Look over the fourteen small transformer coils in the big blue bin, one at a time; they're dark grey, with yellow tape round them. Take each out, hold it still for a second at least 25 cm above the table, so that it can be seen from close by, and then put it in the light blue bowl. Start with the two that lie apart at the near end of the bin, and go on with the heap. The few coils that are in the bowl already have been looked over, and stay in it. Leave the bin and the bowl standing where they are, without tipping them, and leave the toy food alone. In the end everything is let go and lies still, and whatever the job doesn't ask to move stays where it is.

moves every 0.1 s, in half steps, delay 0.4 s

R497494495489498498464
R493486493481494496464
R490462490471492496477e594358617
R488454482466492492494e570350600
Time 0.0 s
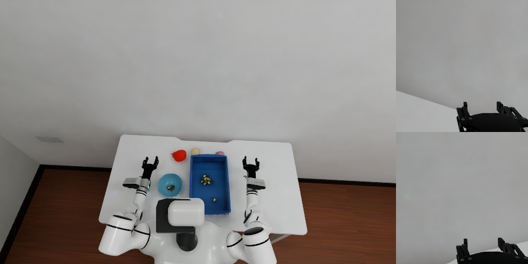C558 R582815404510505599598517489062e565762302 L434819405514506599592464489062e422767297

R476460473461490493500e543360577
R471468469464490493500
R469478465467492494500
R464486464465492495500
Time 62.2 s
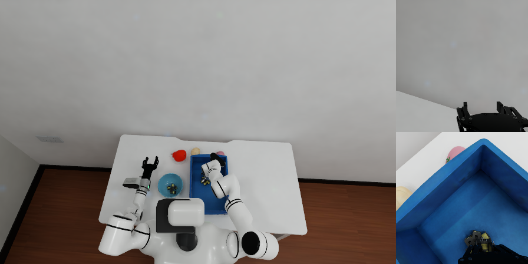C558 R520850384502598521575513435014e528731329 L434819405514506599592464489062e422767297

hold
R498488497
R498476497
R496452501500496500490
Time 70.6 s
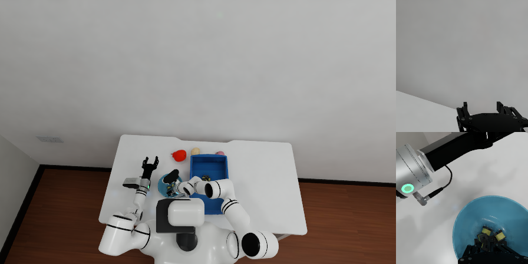C558 R461847364459588523569513571021e522728327 L434819405514506599592464489062e422767297

R528444505
R542434508
R568434514501496494505
R585438517499490488505
R581454520501490487500
R572470521500492490500
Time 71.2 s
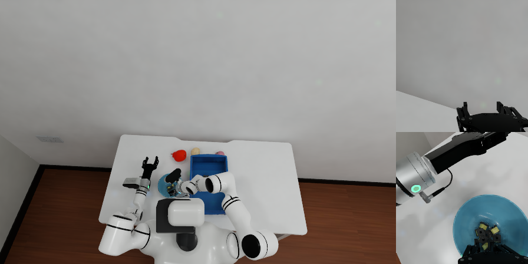C558 R466840363459589522569514571021e523719330 L434819405514506599592464489062e422767297

R571480512499492491500
R573484515500494493500
R572490514500494490500
R571492515499494491500
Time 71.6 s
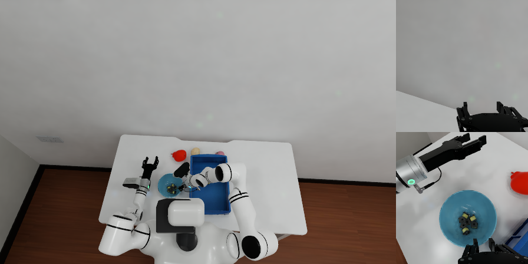C558 R481829366465591520565509576025e532706335 L434819405514506599592464489062e422767297

R571498515499492491500
R576504519499494491500
R572506516499494491500
R569514516500494490500
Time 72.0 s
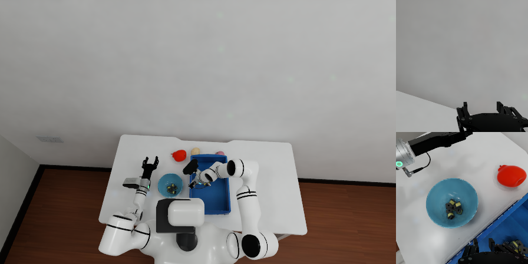C558 R496827368470594518560504580025e543702337 L434819405514506599592464489062e422767297

R559518515500492490500
R547518512499492491500
R526510506
R519514504499496496500
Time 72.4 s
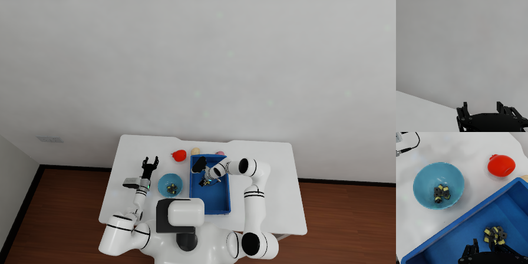C558 R512828372476596516555500584025e554704338 L434819405514506599592464489062e422767297

R516518506500494493500
R516520501498494494500
R511518498498494494500
R506512498
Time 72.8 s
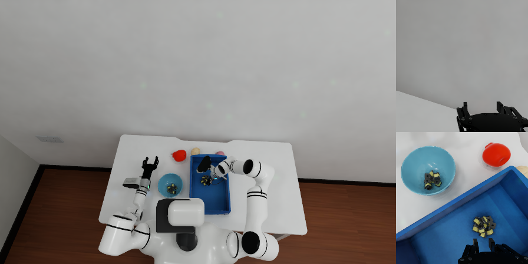C558 R520831374480597515550497586025e557707338 L434819405514506599592464489062e422767297

R501512497499496496500
R500514500499494496500
R499516498499494496500
R499516498499496496500
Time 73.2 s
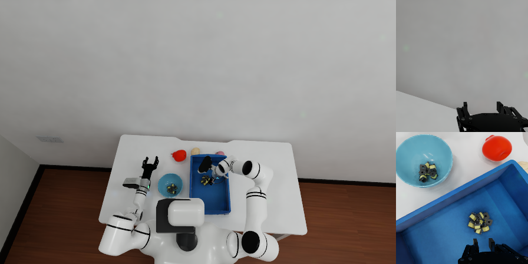C558 R522834375484598514548496588025e557710338 L434819405514506599592464489062e422767297

R501514497
R499508496
R499504496
R498504497
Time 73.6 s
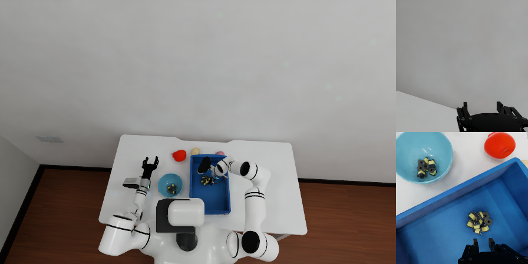C558 R523836376486598514545494589025e555712338 L434819405514506599592464489062e422767297

R498502497
R497502495
R498502497
hold
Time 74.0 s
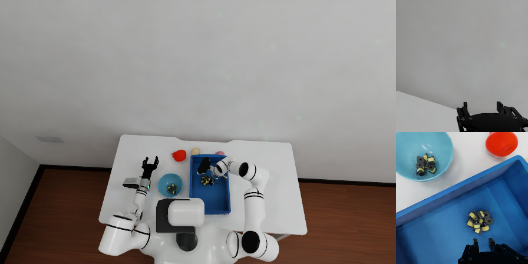C558 R523837376487598514545494589025e554713338 L434819405514506599592464489062e422767297

hold
hold
hold
R496518501501492502505
